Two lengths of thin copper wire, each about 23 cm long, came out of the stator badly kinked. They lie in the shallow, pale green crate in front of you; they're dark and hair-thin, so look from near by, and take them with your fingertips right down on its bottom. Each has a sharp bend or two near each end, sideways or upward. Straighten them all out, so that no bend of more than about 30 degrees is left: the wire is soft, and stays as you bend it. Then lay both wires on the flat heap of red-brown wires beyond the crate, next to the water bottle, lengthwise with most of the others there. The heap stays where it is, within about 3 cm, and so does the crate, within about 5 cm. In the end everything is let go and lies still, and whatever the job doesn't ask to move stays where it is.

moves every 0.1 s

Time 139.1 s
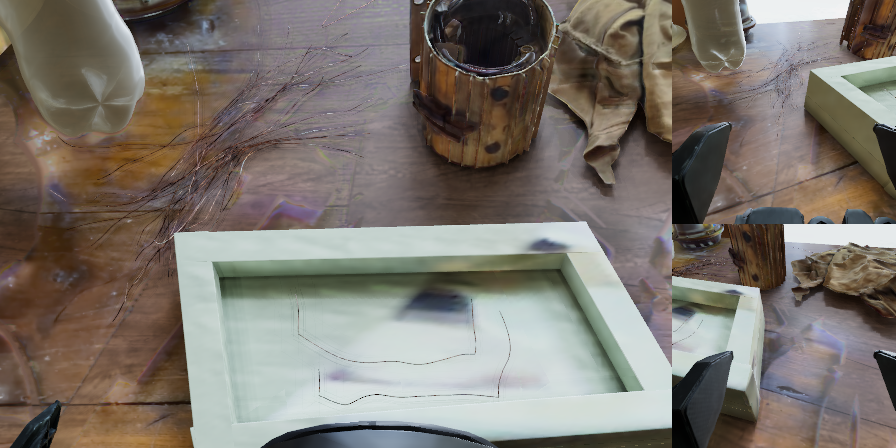C562 R569642291470529591595505530081e552649227 L431644297539525589592496461082e444653234

R494501503498493497495 L505501503498506503495
R489502506497487495495 L510501505497512506495
R490502505497488495500 L509501505497512505500
R490502505497487495495e516486494 L509502505497512505500e483487494
R488502506496484493495e520482494 L511502505497514506500e480483494
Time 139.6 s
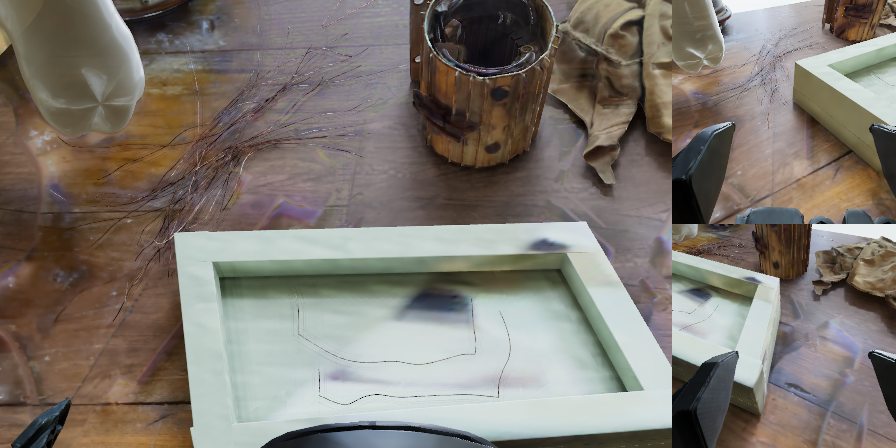C562 R565643292457536583589500546074e556646227 L434645299549533581585501448077e439650235

R488500506497486495500 L512500504498513504500
R487501507498486496495 L512499506499513504492
R487501506497485495500 L512500506497515505492
R489501505497487495500e517483500 L509500504498512505500e483483500
R490502505497487494495e518480500 L508501504497512505495e482481499
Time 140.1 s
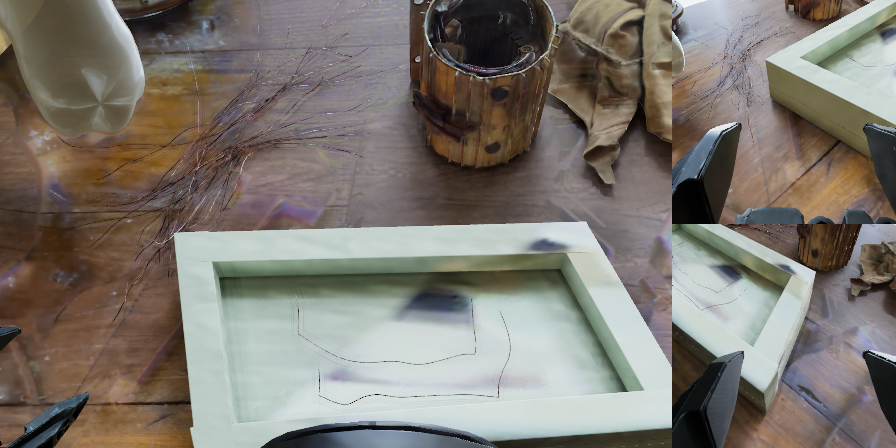C562 R561644295445544571578496563069e564641228 L438645301560541569574505433070e432645235

R487501506497484495495 L512499505497515505495
R489499506499487496500 L510498506499512504500
R489500505497487496495 L510499505498512504495
R488501506497485494495e516481512 L510500505497514505500e484480510
R492500506497488495500e515480509 L508499505498511505500e485479507
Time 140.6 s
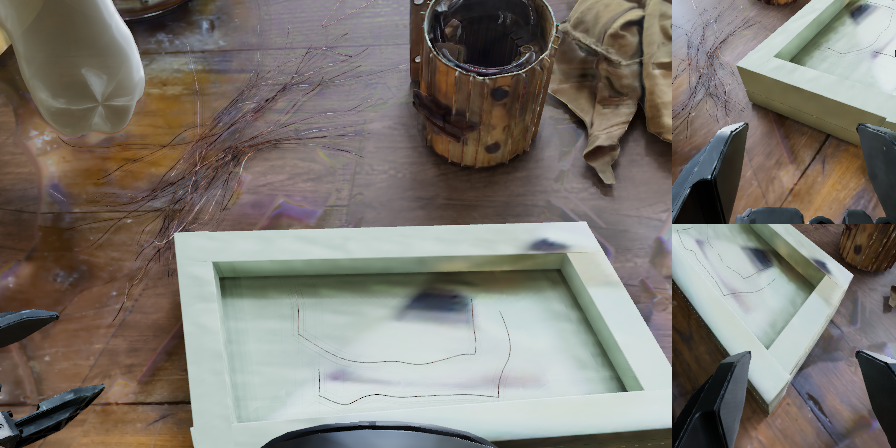C562 R555645297435553555561494579060e571634232 L443646304569550553558507419062e425638239

R490500505498487496495 L509499505498512504500
R488500506498485496500 L511498506499514504500
R491499505499488495500 L508498505499511504500
R492502505498487494500e510481514 L508500504498512504492e491481512
R490502506498485493500e511478518 L509499505498514506492e490476516
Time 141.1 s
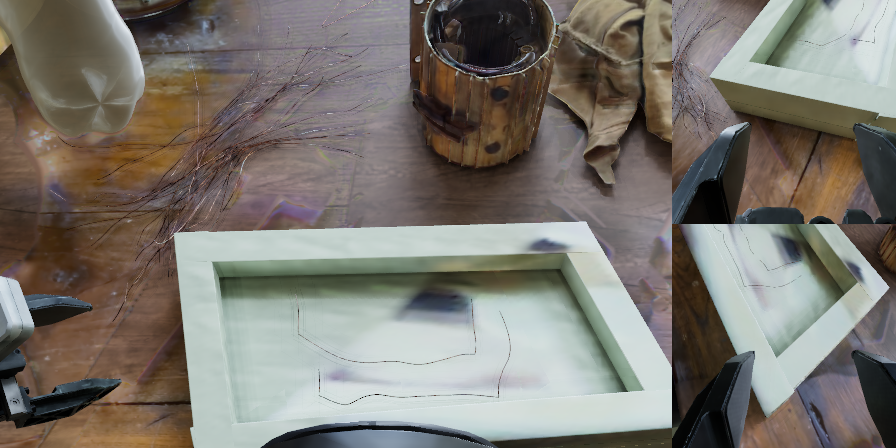C562 R550646299430562535541494591056e576627238 L447647305573559535538507408056e421631245

R491499506499487496500 L508497505499512504500
R490500505500487497492 L509498506500512503500
R489500505500484495492 L510498506500514505500
R493499505500488495500e505483516 L507498505500511504500
R494502504500488494500e504482517 L507500504500512504493e497480515
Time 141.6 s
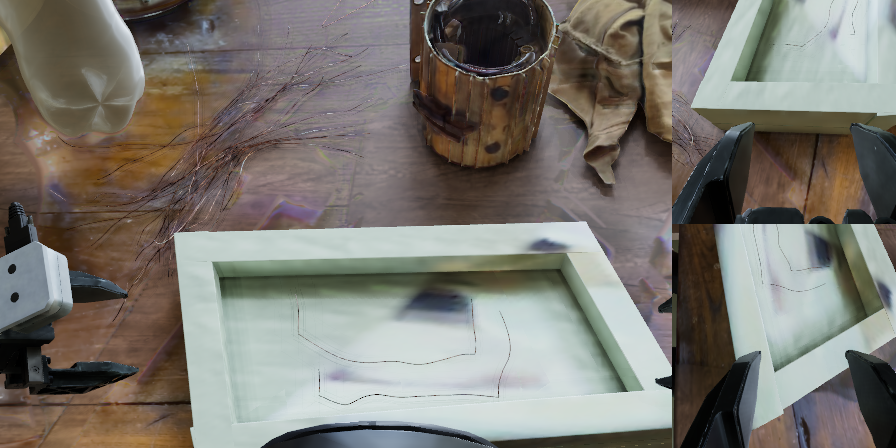C562 R546647301429568518519494598048e578621248 L452648307574565518518507402053e419624254

R490501505500484494500 L509500506500515505493e498477520
R486500508502480494494 L513498507501518506493
R489504505500480491494 L513501506500518505500
R490507504500480491493e496495527 L511504504500519506495
R490506504501480491500e495494526 L509506505500519508500
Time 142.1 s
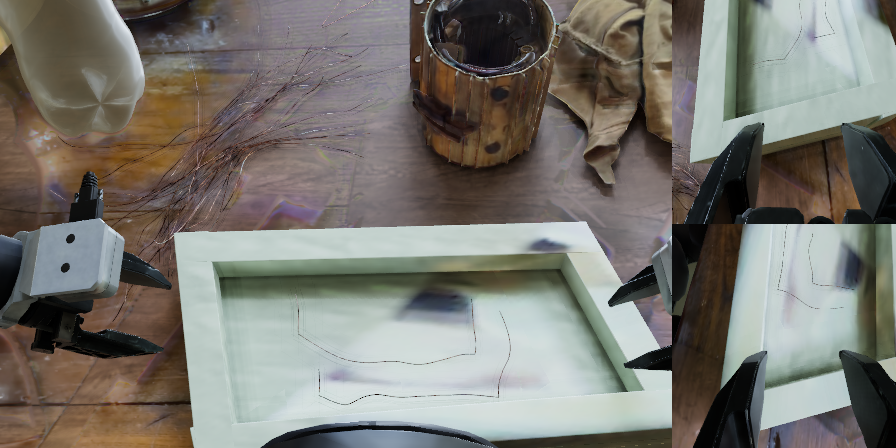C562 R539647303433575498487491599040e577618259 L458647310570571498488509401043e420620265

R490506504502480491495 L509507504501519508495e508499525
R490505504503480492500 L508505504502518509500e507491523
R490504505504480492500 L508505503502519508495
R491504506505480492500 L509505504502519507500
R490504505505479493495 L509505504503519506500
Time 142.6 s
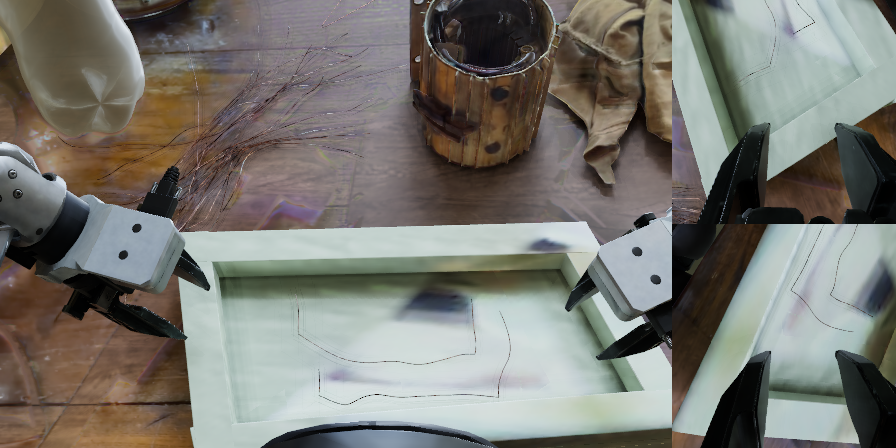C562 R533650305446582481455490589036e574617270 L463650312557580481457509410036e424617276

R490504505505479493495 L510504503503519505500
R490504505505479493500 L511503503504519504495
R490504505506479494500 L511503504504519503495
R490503505506479494500 L511503504505519503495
R490502505507479495500 L511501505506519502500
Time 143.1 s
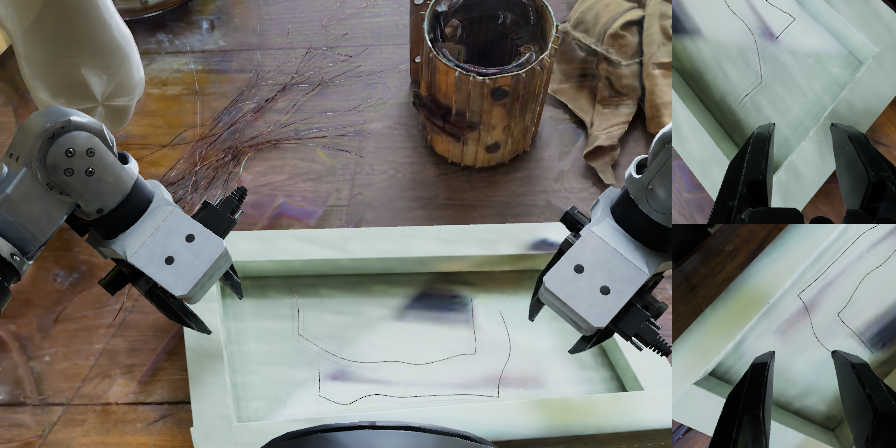C562 R528652306463588471427491567032e569613280 L468653312542585469430509429030e430612285

R489502506507479495494 L512500505507519502500
R490502507508480495494 L511499506507518502500
R494499507506487496500 L508498506505512501500
R494498506506489497500 L506498507505511501500
R492497507506488497500 L508497507506511501500
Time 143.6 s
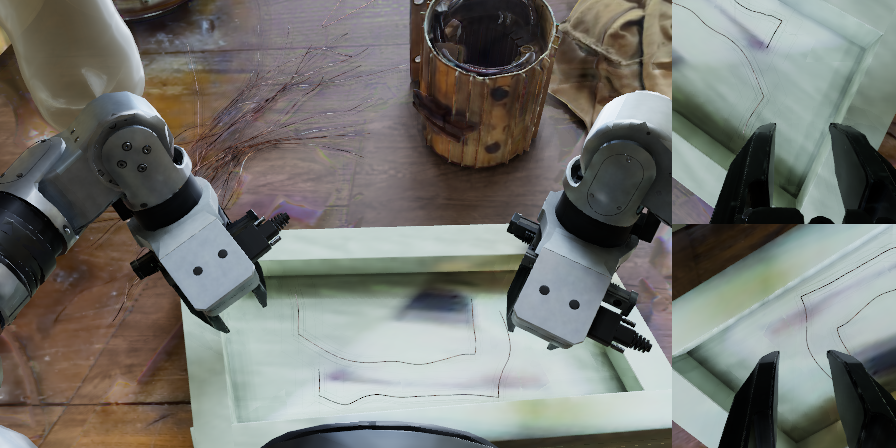C562 R525655306477592469411493546027e563611285 L472655313530589465415508448029e435611290

R491497508507487498500 L509495507506512500500
R493497508506488498500 L508495508506511501494
R493497507506488498500e489487509 L508496508506510501494
R493496508506489498500e488485509 L509496507506510500500
R493497506505490498500 L507495508506509500500
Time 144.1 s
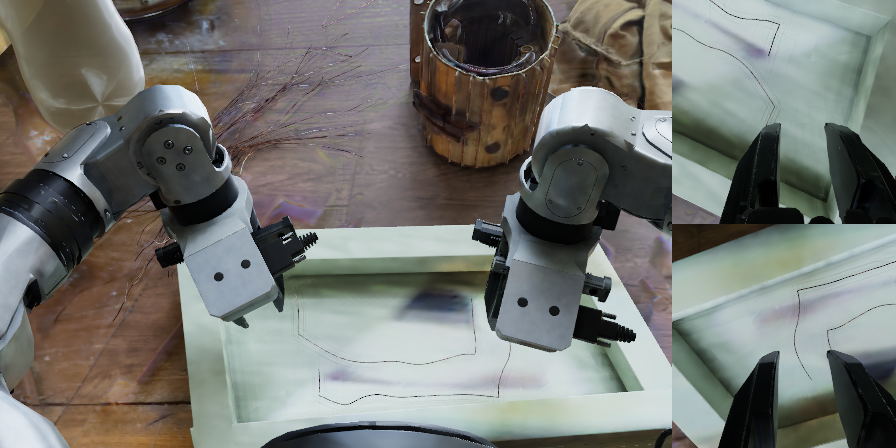C562 R523656307488595471404496527027e558608289 L475656313521591464407508465024e440610294

R492498505504492499494 L506494508506508500500
R492496506505492499494 L506494508505507500500
R493495508505492499500 L507494507505507500500e511489505
R493495508505491499500e489486506 L507494508505507500500e512488505
R494495508506491499500e488484506 L508495506505507499500
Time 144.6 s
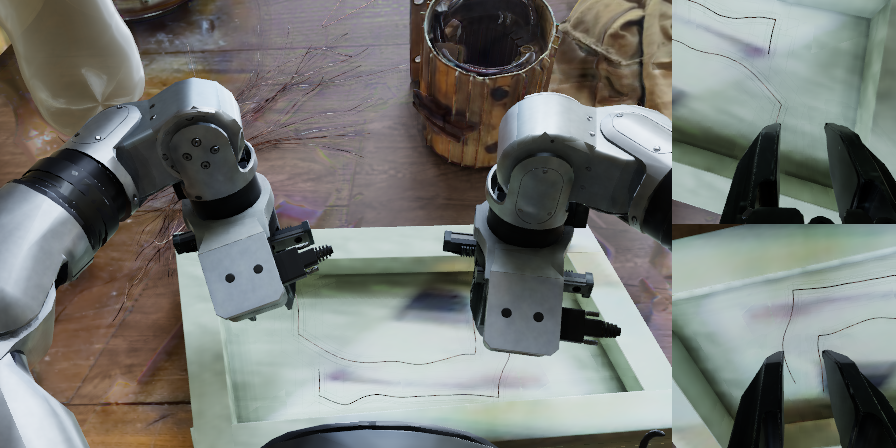C562 R520657308493596472401498515022e555607292 L476657314514593465403506476024e444607296

R496495506504495500500 L507495506504504498500
R494497504502495500500 L507494507504505499500
R492495506504494500500 L507493508505506500500
R491494507505492500500e488487504 L507494508506507500500e513489504
R493494508506492499500e487485504 L506494508506507500500e513487504
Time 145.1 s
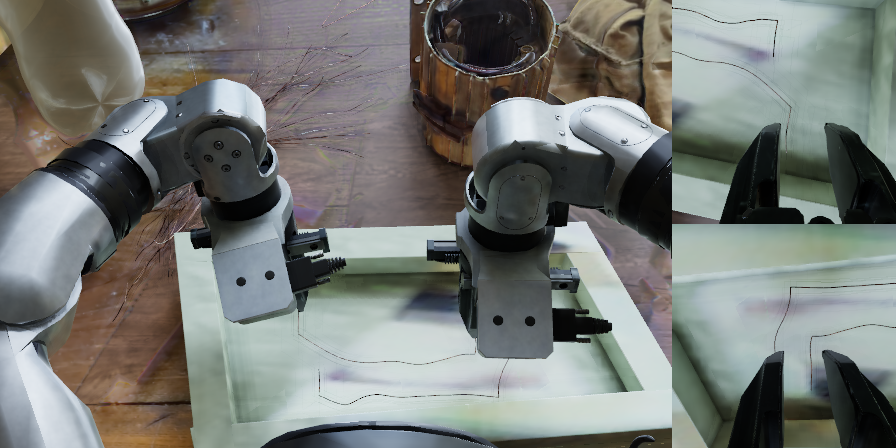C562 R519657308498597474400499505022e551604293 L478658314510594466401506486024e448607298

R494496507505492498500 L506495507505508500500
R495497505503495500500 L506495506503504499500
R496495507503498501500 L506492507503501498500
R497493507503500501500e496491500 L505491507503499498500
R497493506503500501500e496491500 L505491506503500498500
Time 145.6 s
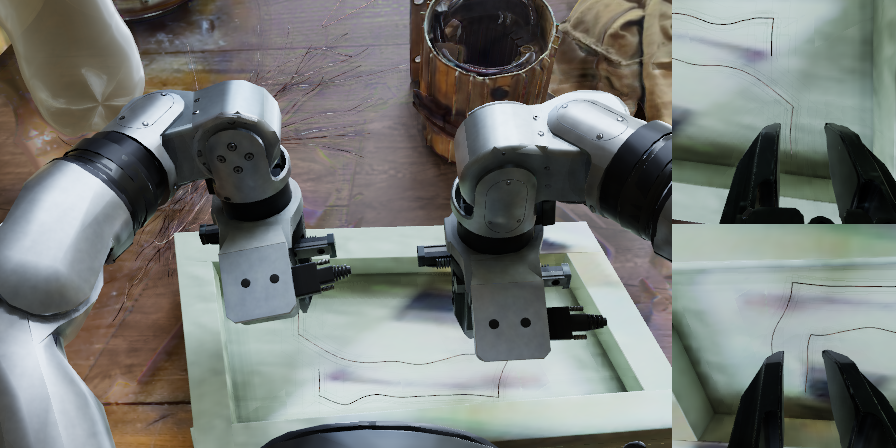C562 R518658309503597476400502497022e548602294 L479658315506594467400504493024e451606299

R496493505503500501500 L505492506503500498500
R495494505502500502500 L505492506503500497500
R496494505 L504494505503499498500
R496495504 L503495503
R498497502 L501498502
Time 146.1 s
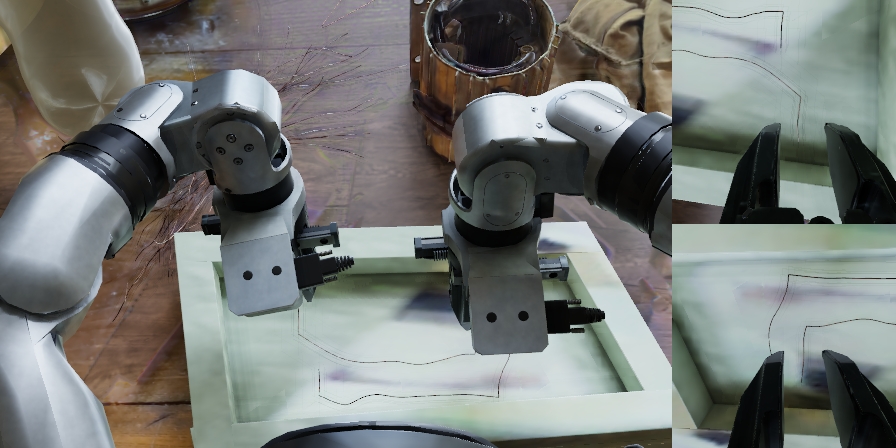C562 R517657310502597478400501497022e548600294 L480656316508595470400506493024e451604298

hold
hold
hold
R499502500 L500502500
R499504501 L500504500
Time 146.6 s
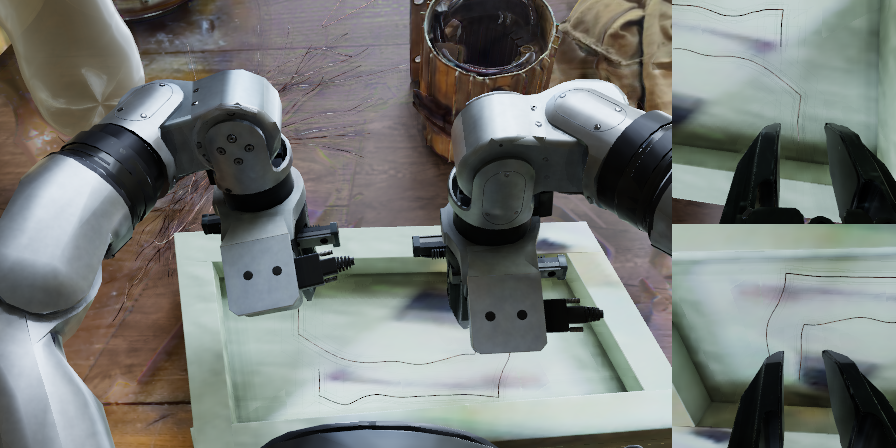C562 R517656310501598478400500497022e548600295 L480656316508595470400506493024e451604298

R500505501 L500505500
R501506502501501499500 L500507501
R502507501e496497501 L500507501e508498502
R501508501e495497501 L500506501e508497502
R503509500 L498506500
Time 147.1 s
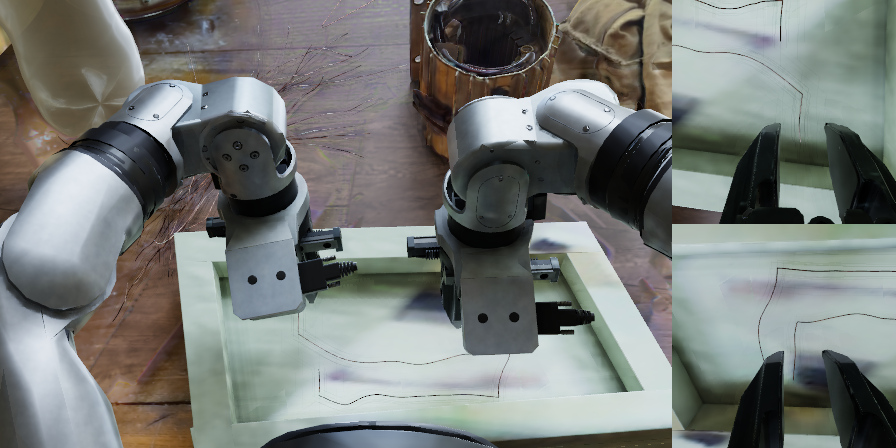C562 R516658311500598479400499498022e546600295 L480659317507595471400506493024e453604299

R503509500 L500506500
R504508501 L500506500
R504508501 L499507500
R504508501 L498507500
R503508500 L499507500
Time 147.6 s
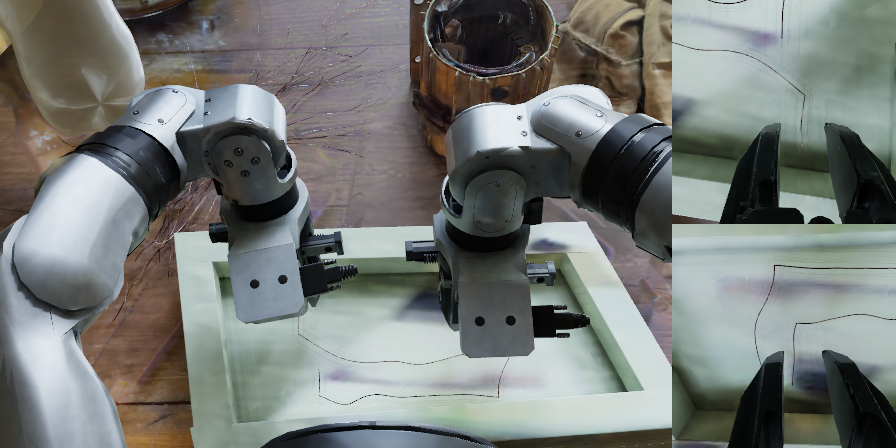C562 R515660311499598479400499498022e546601295 L481661317509595470400507493024e453605299

R504508500 L499507500e507501502
R504508500 L499507500e507501502
R504508500 L498507500
R503508500 L500505501
R503509500 L499506500
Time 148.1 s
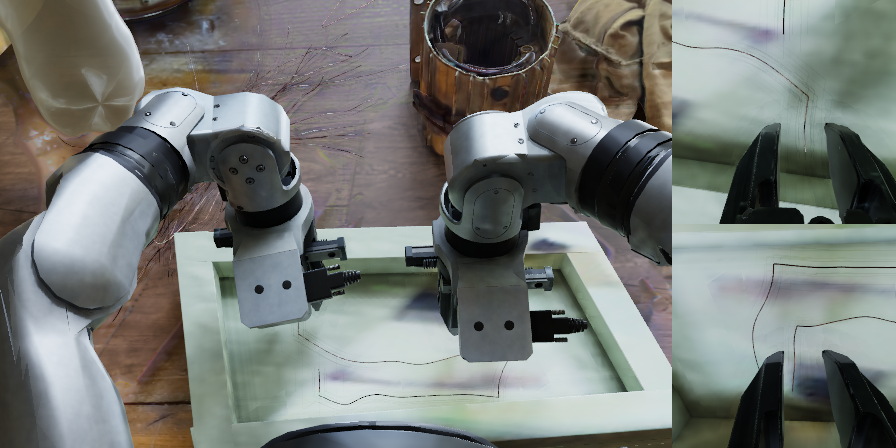C562 R515663311499598479400499498022e545602296 L481663317509595470400507493024e455606300

R503509500 L498507500
R504508500 L497507500
R504507500 L498506500
R504507500 L498506500
R504507500 L498506500
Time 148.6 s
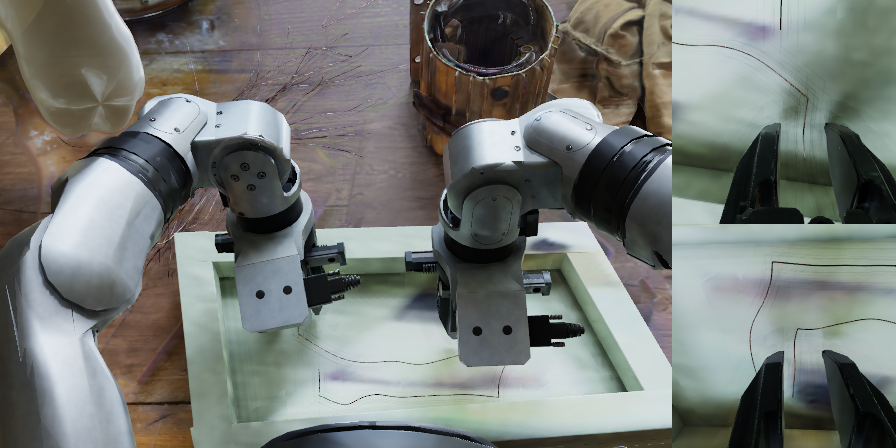C562 R515665311499598479400499498022e545604296 L481666317508595470400507493024e455607300

R504507500 L499506500
R504507500 L499505500
R503508499 L499505500
R500500500500500500500 L500500500
R500500500 L500500500500500500500
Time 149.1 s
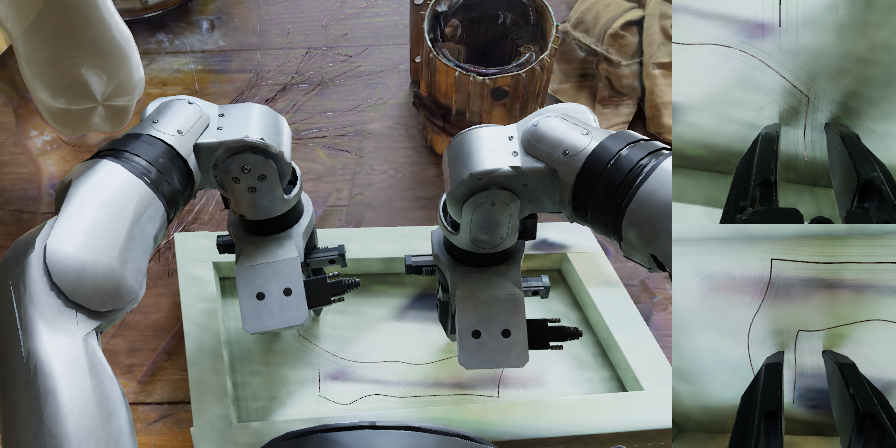C562 R515666311499598479400499498022e545604296 L481666317509595471400507494024e456608300

hold
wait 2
R501502499
R502503499
R502504499
R503505499
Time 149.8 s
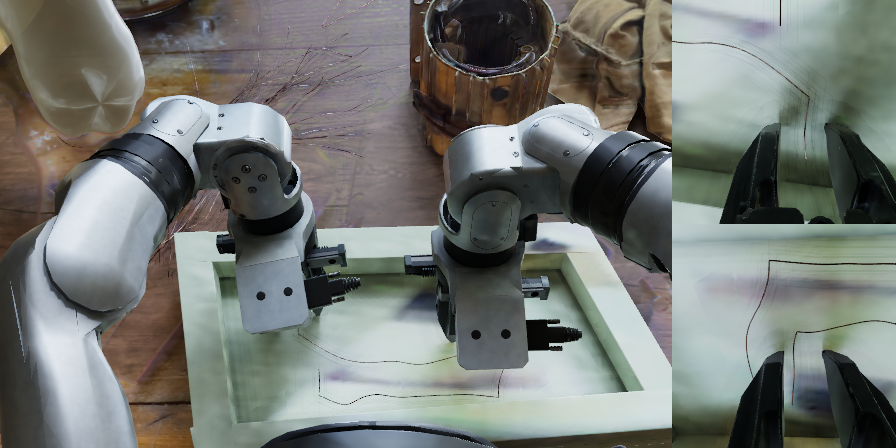C562 R515666311499598478400498499022e545605296 L481666317509595471400507493024e456608300

R504505500500500498500
R504505500
R500500500500500500500
hold
R500500499
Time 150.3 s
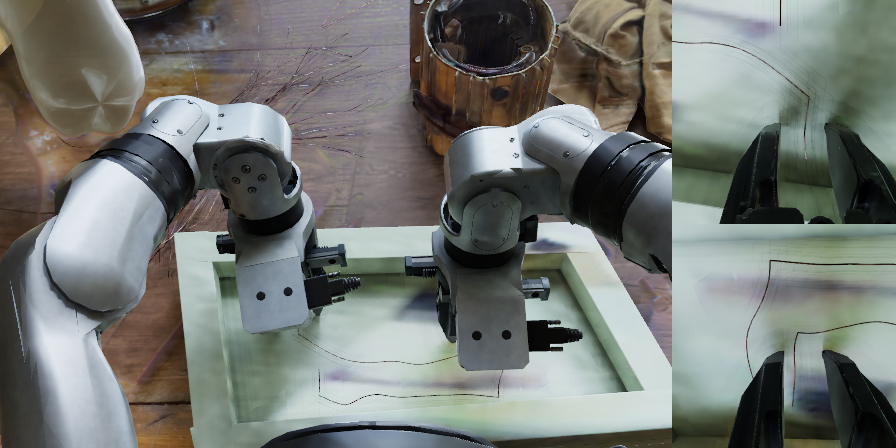C562 R515666311499598478400498498022e545605296 L481666317509595471400507493024e455608300

hold
L496500500
L493499499
R501500500500500500478 L494499500500500500476
R501500500500500500478 L497500500500500500476
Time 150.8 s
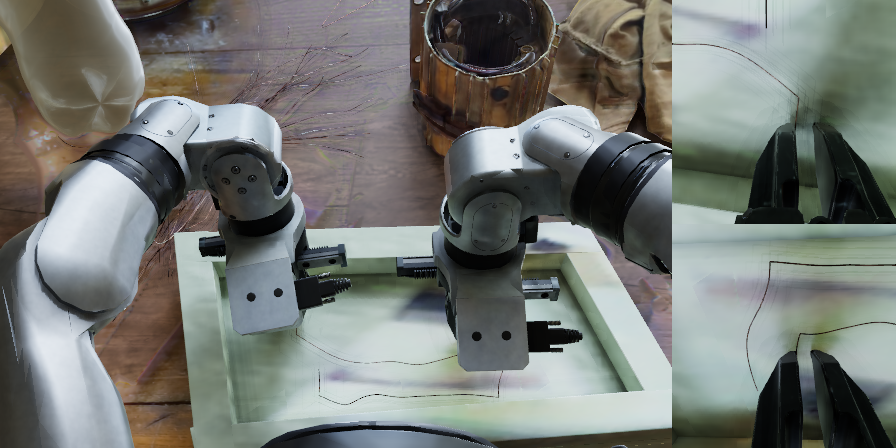C562 R515666311499598478400498499008e545605296 L479666317509595470400507493010e454608300

R501500500500500500492 L500500501500500500490
hold
hold
hold
hold
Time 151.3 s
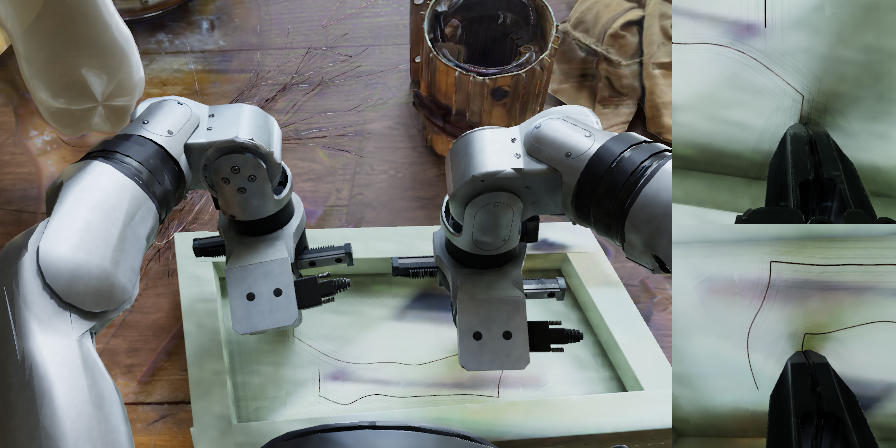C562 R515666311499598478400498499000e545604296 L479666317509595470400507493000e454607300

hold
R502492504500507498500 L500493502501493499500
R503485507501514497500 L499487504502486497500
R501481508501520498500 L495484505502482497500
R499482507500521498500 L494486505502481497500
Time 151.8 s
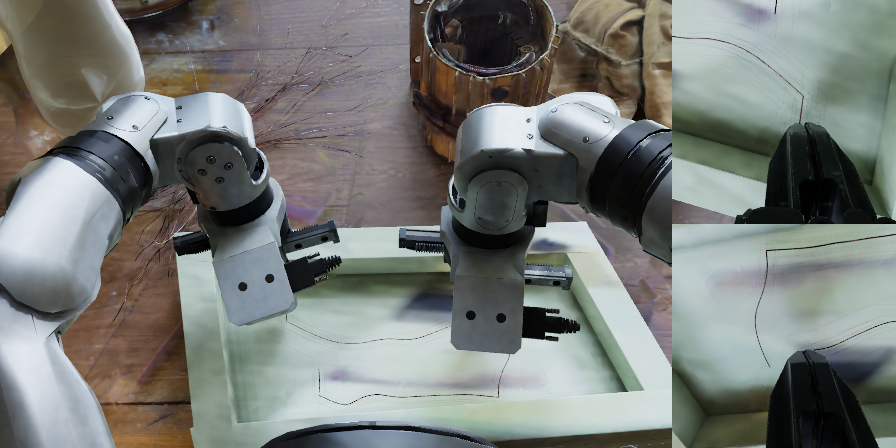C562 R516662313498598481401500512000e547602295 L478663319514595474403509480000e450604298

R496484507500521498500 L495487504502481497500
R496485507501521498500 L494488504502481497500
R497487507501522499500 L494490504501481497500
R497489507501522499500 L494491504501481497500
R496490507502522500500 L495491505502481497500
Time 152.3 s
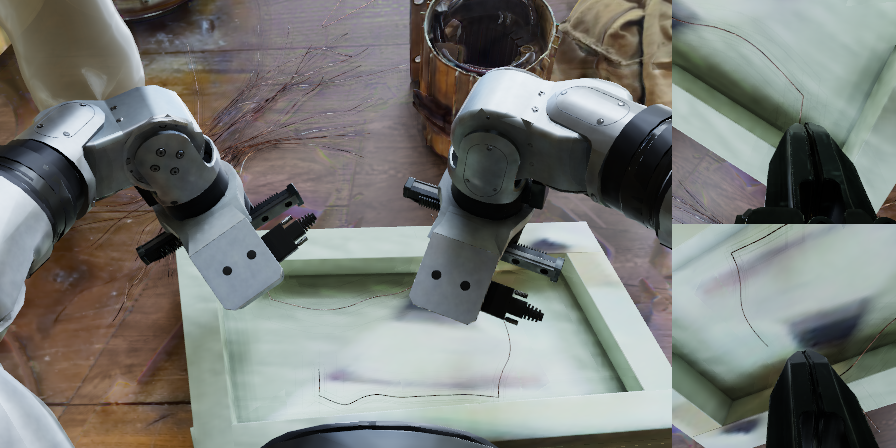C562 R515656317495599484409502542000e548597294 L474658321525595483413514452000e443598294

R497491507502522500500 L495492504502481497500e482496487
R497493507502519501500 L495495503502483497500e484499488
R497495506501516501500 L497495504502486498500
R498496505501514500500 L498497503502489499500
R498497503501510500500 L500497503502493499500
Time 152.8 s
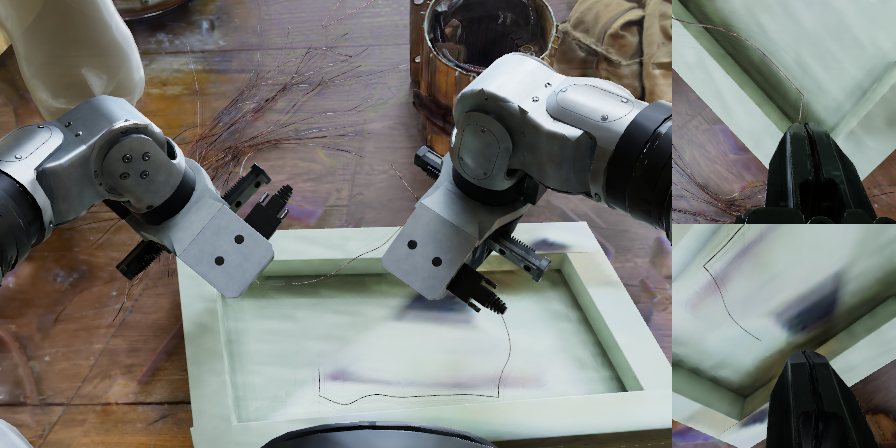C562 R514653319491599489424500565000e548593293 L471655323532595493430518431000e436597288

R499498504501510500500 L499497502501492499500
R498498504501511501500 L499497502501491499500
R498497505502513501500 L498497503502489498500
R498498504502510501500 L499498502501492499500
R498498504501511501500 L499498502501491499500
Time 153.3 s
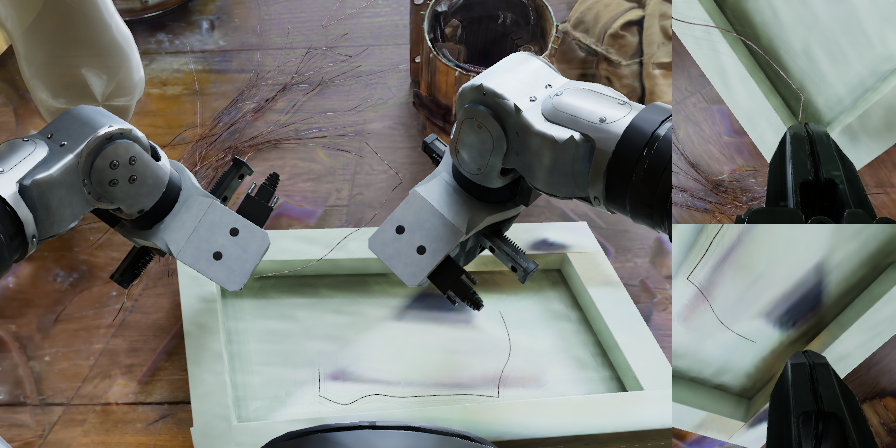C562 R513652321489599493435498576000e548592292 L469655324533594499441520422000e434596286

R498499505501512501500 L498498502502490498500
R498498505502514502500 L497498502502488498500
R498499504502510501500 L499498502501492499500
R498499504502510501500 L500499502501492499500
R496498505502511502500 L499499503502490498500
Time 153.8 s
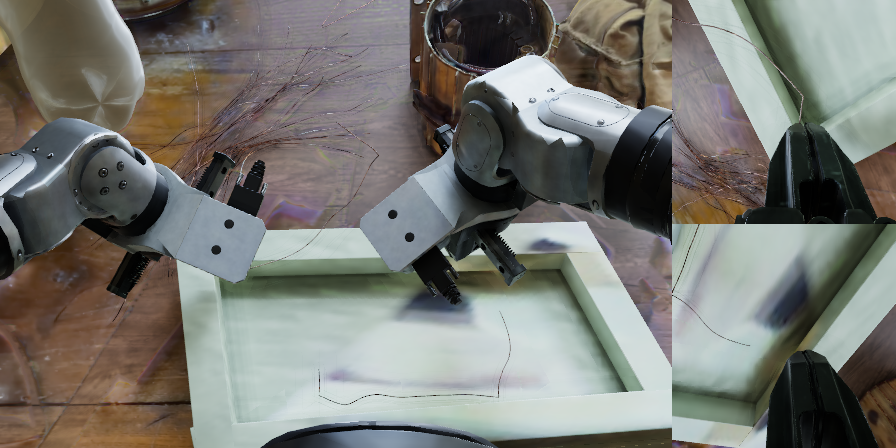C562 R512652323487599498448495585000e548592292 L467655325534594506455522414000e432595284

R496498505502513502500 L498499502502488498500
R496498503501509502500 L499499501501492499500
R497498502501504501500
R497498501 L502498501
R498498501 L502498501
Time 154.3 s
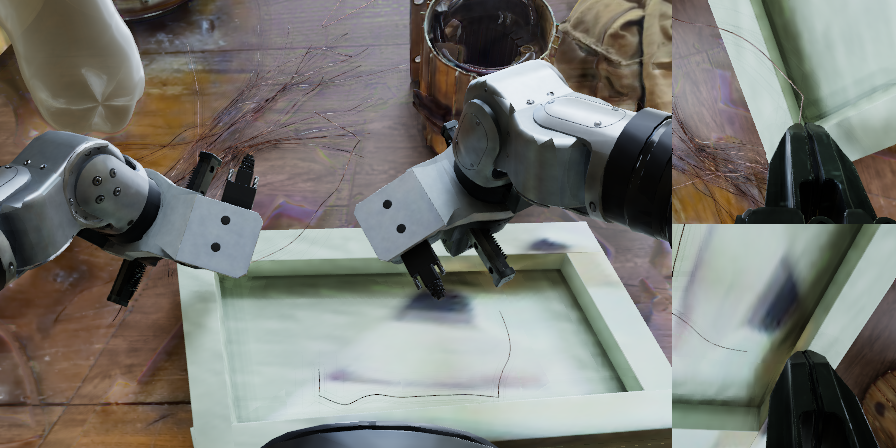C562 R512652323485599500457493590000e548591292 L466655325535593510463523410000e431594282

R498498501 L502498501e498504499
R498498501 L502498501
R498499501 L502498501
R499499500
hold
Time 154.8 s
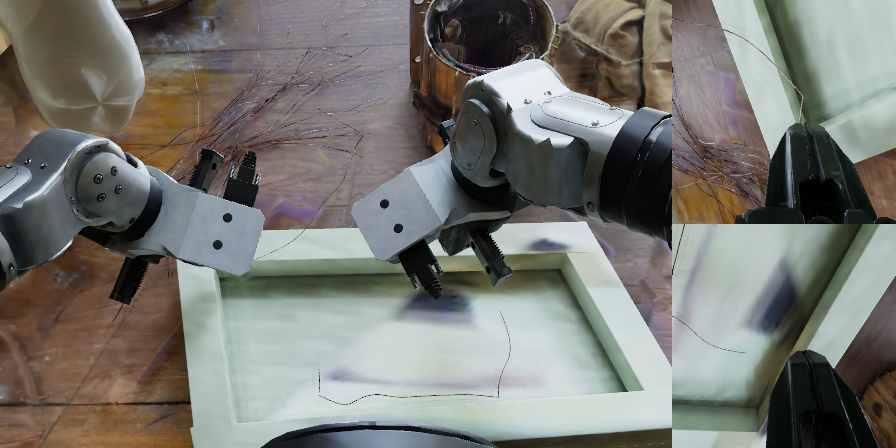C562 R511652324485599501456493590000e548591292 L467654325535593510463524410000e431595282

hold
hold
hold
hold
hold
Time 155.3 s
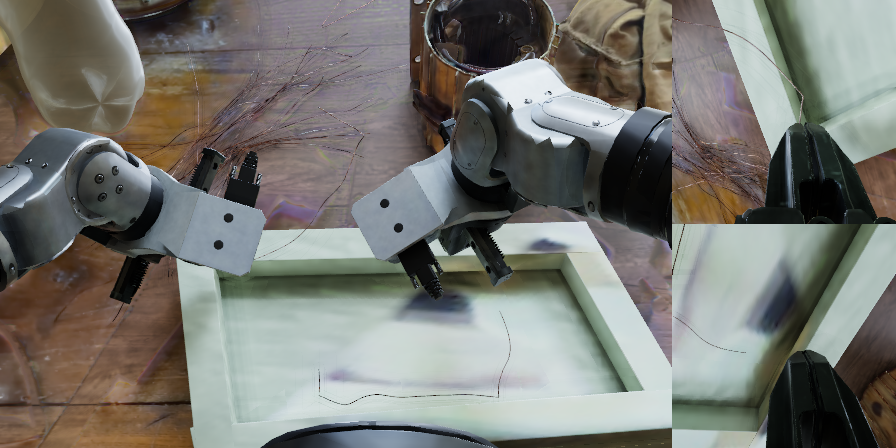C562 R511652324485599501456493590000e548591292 L467654325535593510463524410000e431595282

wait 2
R501499497499492499514 L501501498499507501500
R502498493498484499508 L503501495498514502500
R503498492498478499507 L504500495498518503500
R505499492499477498500 L504499496498519503500
R505500491498477498507 L504500496498519503500
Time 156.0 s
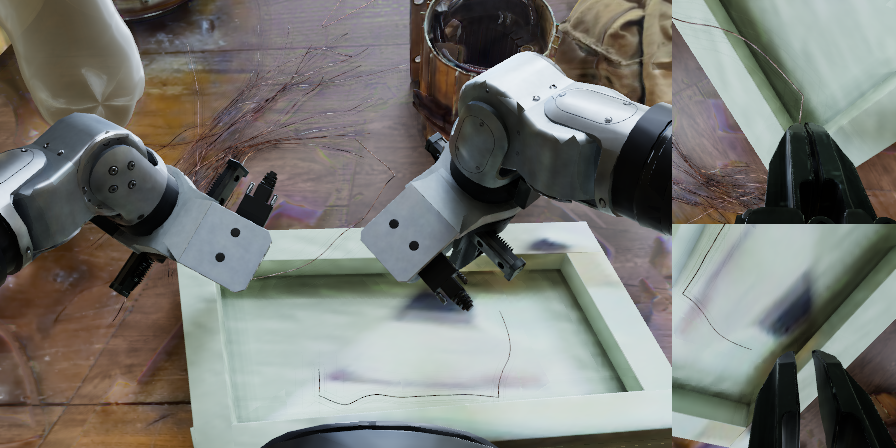C562 R511650320485599494435495576011e549591292 L469655323532595499443518420000e433596285

R505500491498477498505 L504500496498518502500
R505500491498477498506 L504499496498518502500
R504500491499478498500 L504499496499518502500
R502501494499485499500 L502498498500512501500
R501502494499486499500 L501499498499511501500
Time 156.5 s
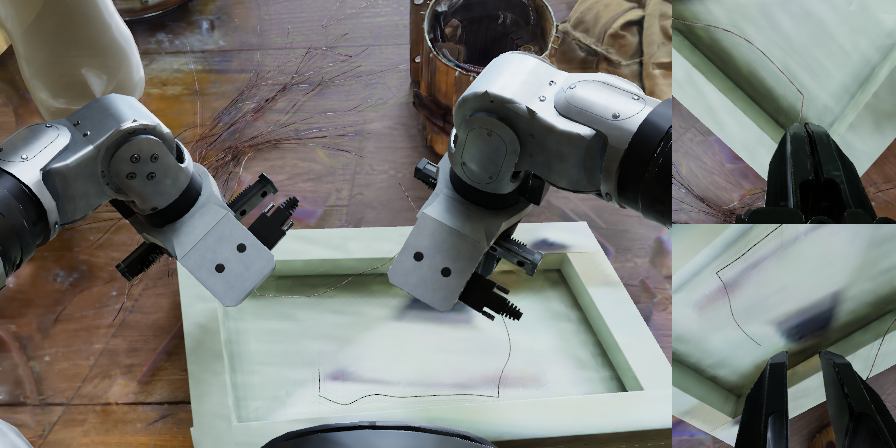C562 R512650316489599488416497554018e549592292 L471655320527595488424514437000e437598289

R501502494499485499500 L502499498499511502500
R501502494499485499500 L502499498499511502500
R501502495499486499500 L501499498499510502500e504506505
R501502495499486498500 L501499498499510501500e504507505
R501502495499486498500 L503498499499511501500
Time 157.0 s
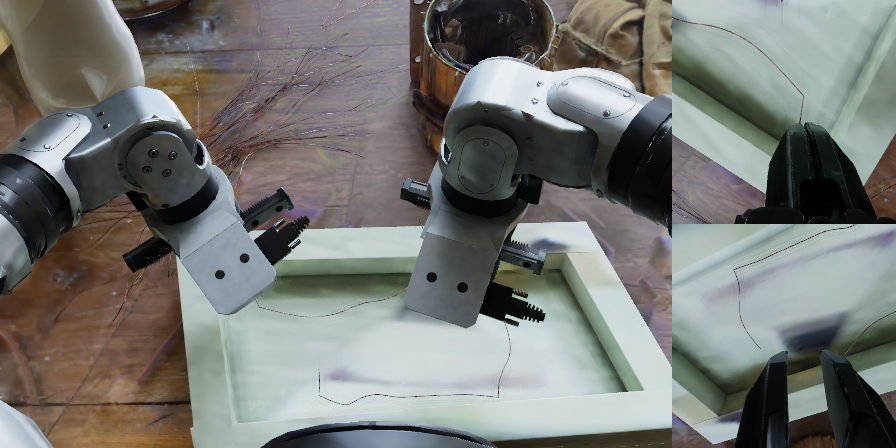C562 R512650314492599485407498536018e548593293 L472656319522596481415510449000e439600291

R501502496499489499500 L502497500500509501500
R501502496498489499500 L502498499499508501500
R501503495498488499500 L501499498499508501500
R500503494499487499500 L503499498499510500500
R501502495499489499500 L502499499499508500500
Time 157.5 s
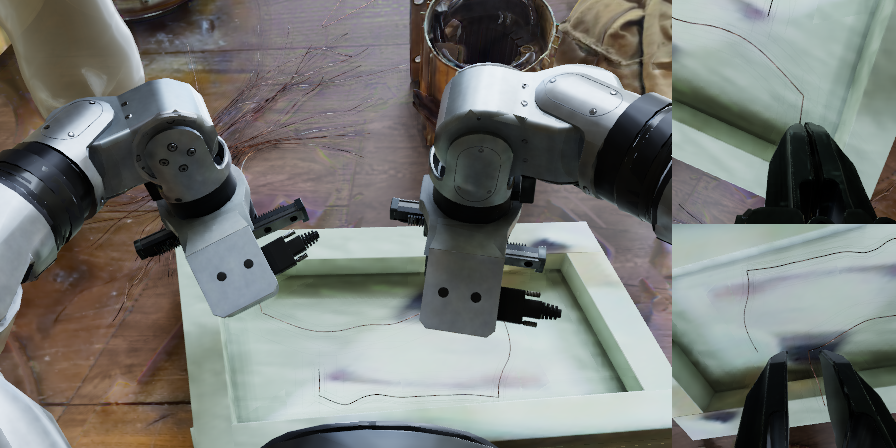C562 R512650312496598482401499517018e547594294 L473656318516596476407507464000e442601294

R501502495499489499500 L502498499499508500500
R501503495499488499500e492497502 L503498498499509500500
R501503495499487499500e491496502 L504498497499510500500
R503504495498489498500 L503498498499508500500e510495504
R503504497498495499500 L501498499499504500500e508495503
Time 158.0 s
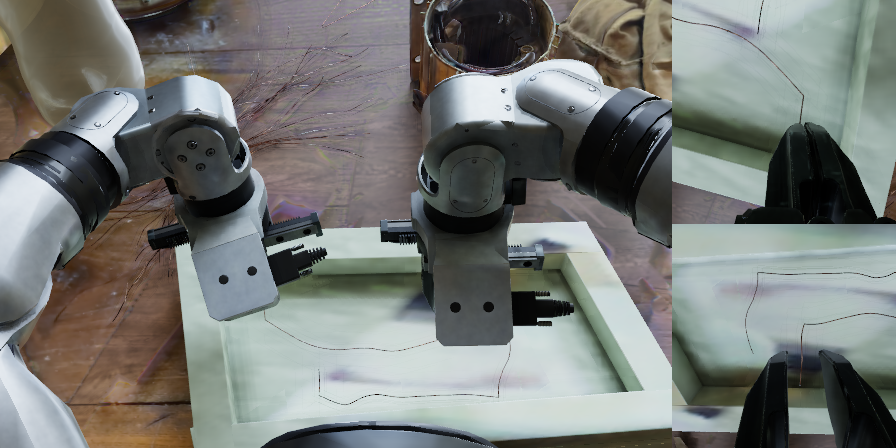C562 R512650310500598481400500500018e544593294 L474656316510596473402504478000e445601296

R502502499
R502502499
R502502499 L501498502
R502502499 L501498502
R501502499 L501498502
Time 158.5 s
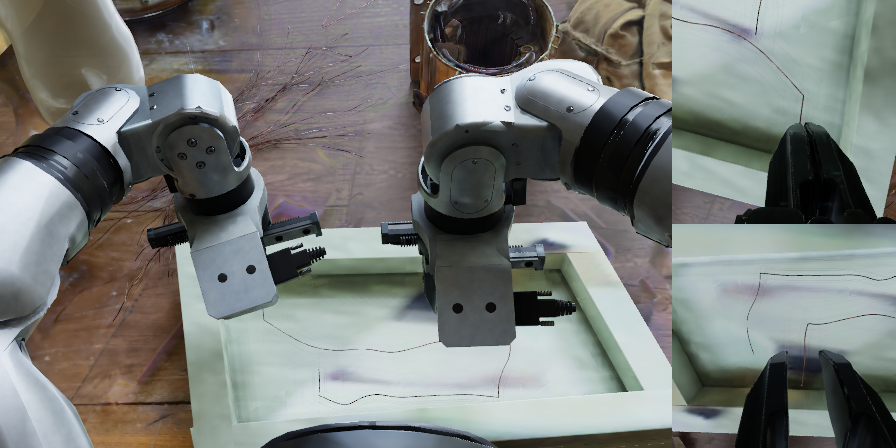C562 R512651310501598481400501499018e544594294 L474656316510595472402504478000e446601296

hold
hold
hold
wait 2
R500503500
R500506500500502500500
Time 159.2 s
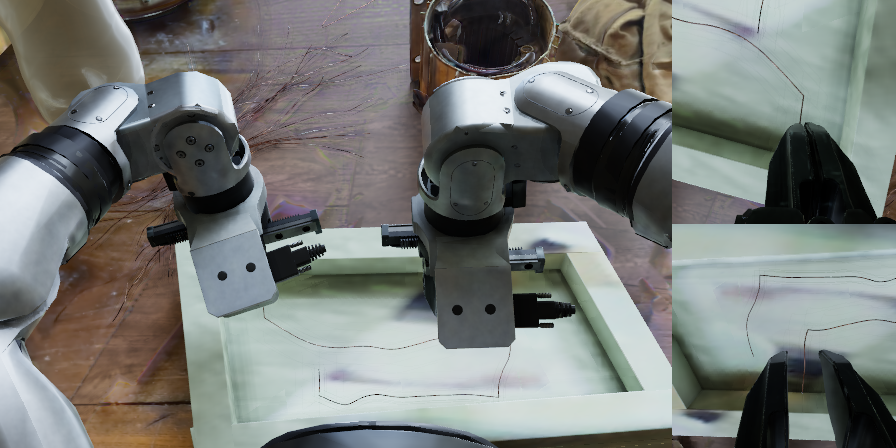C562 R512651310500598480400500500018e544594294 L474656317511595472403504478000e446600296

R500507501
R501507502501503499500
R501507502
R501507502501502499500
R501505502
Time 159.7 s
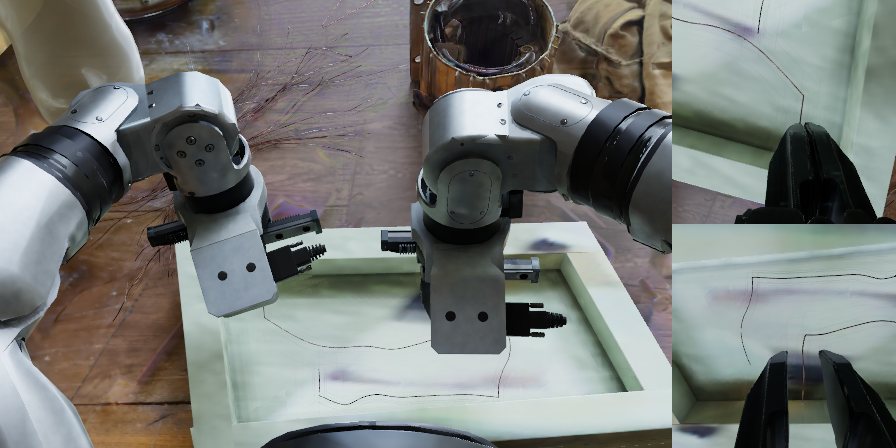C562 R511654310499598479400500504018e544595295 L474656317511595472403504478000e446600296

R501505502
R501505501
R502506502
R502506502
R502506502
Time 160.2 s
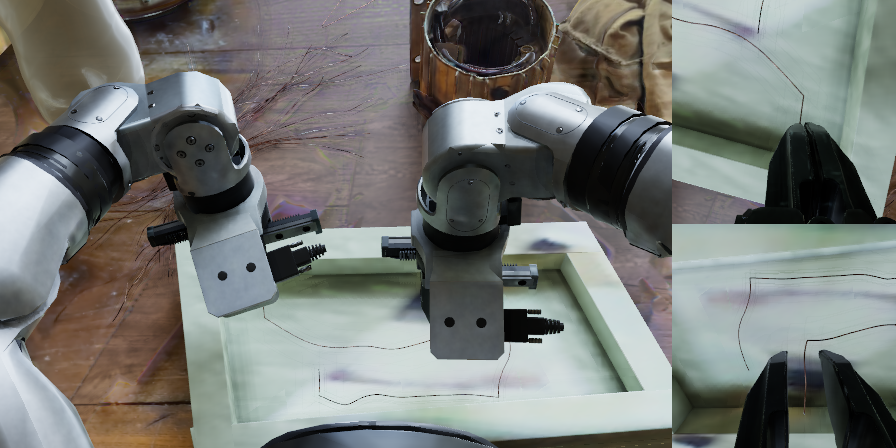C562 R511657310499598479400500504018e544596295 L474656317511595472403504478000e446600296

R501505502501501499500
R501505502
R501505502
R501504501
R501502502
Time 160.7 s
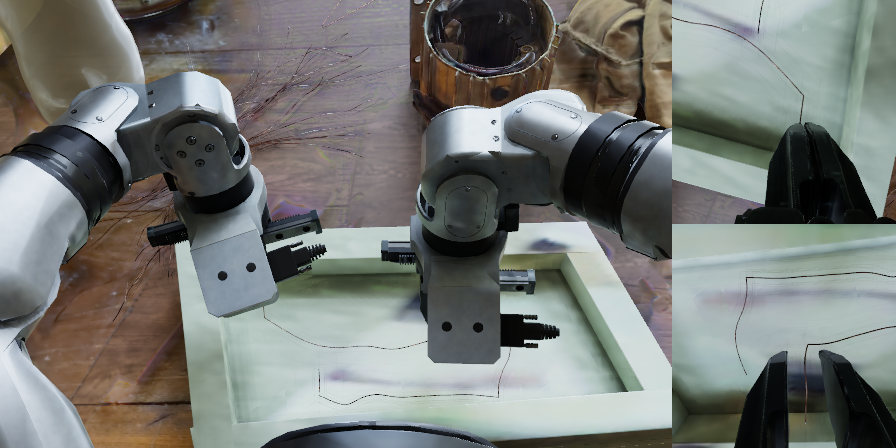C562 R511658310499598479400501505018e544597295 L474656317511595472403504478000e446600296

R502501502
R502501502
R502500502
R502500502
hold
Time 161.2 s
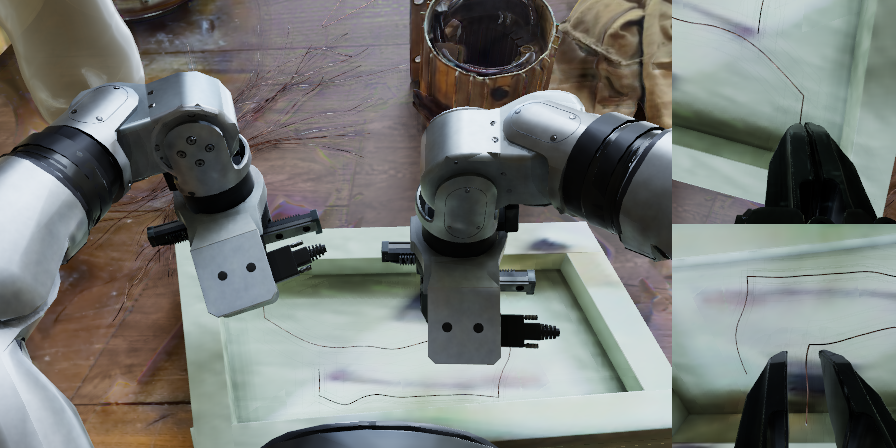C562 R511659310500598480400501505018e544598295 L474656317511595472403504478000e446600296

hold
hold
hold
hold
R500500500500500500482
R500500500500500500482
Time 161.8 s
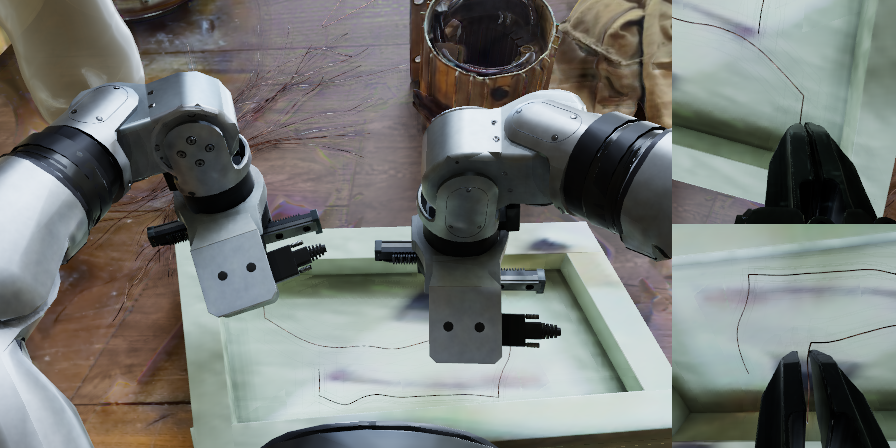C562 R512659310500598480400501505003e544598295 L474656317511595472403505478000e446600296

R500500500500500500494
hold
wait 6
R501498503500507499500 L497500502501494499500
R501496507501514498500 L495499504501488498500
R501495509501520498500 L494499505502484497500
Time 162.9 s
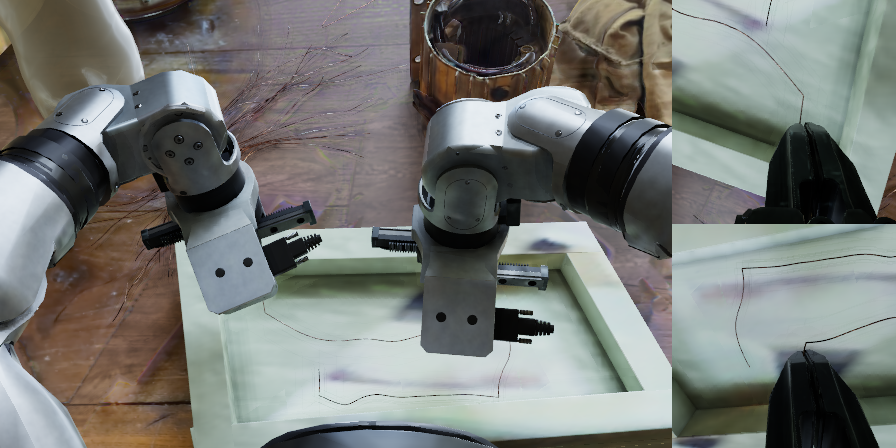C562 R511658312499598481401501512000e544597295 L474655317515595474404507471000e445600295

R501496508501521498500 L494500505502483498500
R502497507501521498500 L494501504502483498500
R501498507501521499500 L494501505502483498500
R501498507501521499500 L493501505501483498500
R501498507502521500500 L493502505501483499500
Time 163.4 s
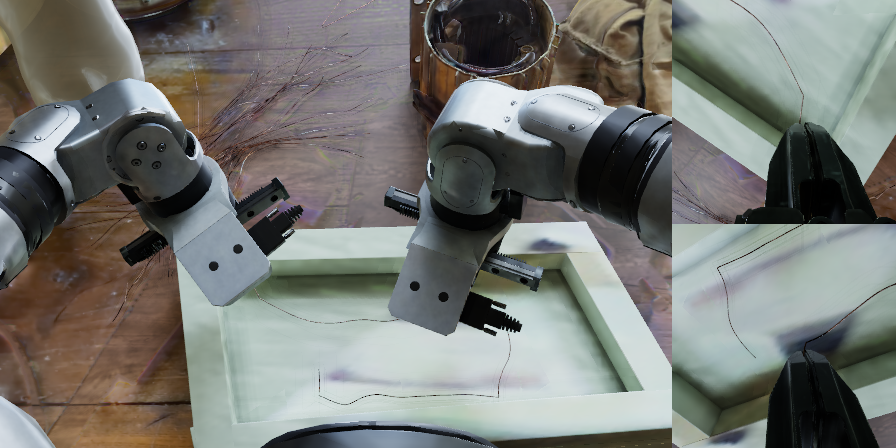C562 R511656315495599485409502541000e545595294 L472654320526595482415513448000e439598291

R501499505501514500500 L495502503501488500500
R502500505501514500500 L495502502500488500500
R501499506501516500500 L494502502500487500500
R501499505501514500500 L495502502500489499500
R502499505502514500500 L495502502500489499500
